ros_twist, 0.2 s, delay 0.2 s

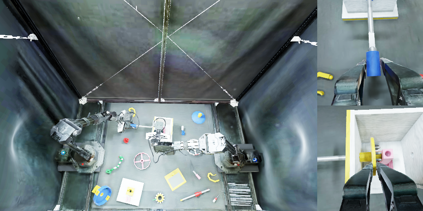R 166 8 94, 72 -7 -69, -10 -100 0, 4. L 208 186 68, -5 -71 -70, -100 7 0, 21. Camera -230 48 1236, 46 -3 -89, 0 -100 3

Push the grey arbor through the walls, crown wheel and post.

right_twist: {linear: {x: 0.000, y: 0.000, z: 0.000}, angular: {x: 0.00, y: 0.00, z: 0.00}}
right_gripper: {position: 0.000}
left_twist: {linear: {x: -0.002, y: -0.034, z: 0.004}, angular: {x: -0.01, y: -0.01, z: -0.01}}
left_gripper: {position: 0.010}
